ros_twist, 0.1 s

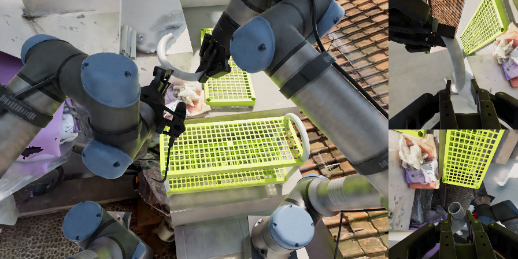R 323 -36 594, -6 45 -89, -95 -31 -10, 25. L 301 56 601, 94 -22 -27, -21 26 -94, 34. Camera -153 -29 1019, 57 2 -82, 3 -100 0

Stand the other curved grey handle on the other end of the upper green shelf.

right_twist: {linear: {x: 0.010, y: 0.008, z: -0.011}, angular: {x: -0.02, y: 0.03, z: -0.01}}
right_gripper: {position: 0.000}
left_twist: {linear: {x: 0.000, y: 0.000, z: 0.000}, angular: {x: 0.00, y: 0.00, z: 0.00}}
left_gripper: {position: 0.035}
